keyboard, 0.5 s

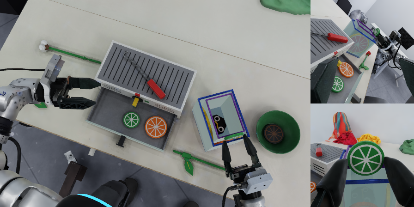R 186 680 94, -25 -16 95, 97 1 26, 45. L -145 656 204, 100 3 -2, 1 -64 -76, 75. Camera 827, 0 96 26, 100 0 0

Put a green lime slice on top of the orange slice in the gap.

R> f11 x6
